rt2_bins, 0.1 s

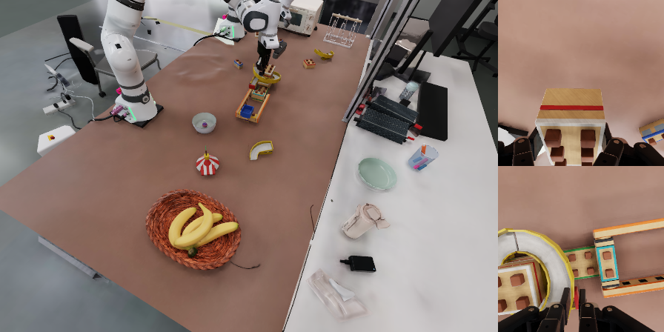R 458 -49 142, 0 0 -100, -4 -100 0, 14. L 287 384 134, -41 -16 -90, 39 -92 -2, 64. Camera 851 -1151 851, -20 55 -81, 90 43 7

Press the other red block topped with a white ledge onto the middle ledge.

0 128 117 137 128 128 128 216 135 115 136 129 126 139 186
